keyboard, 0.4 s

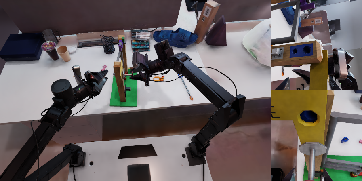R -28 594 451, -88 47 2, 0 -2 100, 30. L -137 531 399, 66 12 74, 17 -98 0, 44. Camera 863, -2 85 52, 100 2 0

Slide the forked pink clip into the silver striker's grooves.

R> d13 r6 s1 L> a29 f34 w99 e1 j30 x1
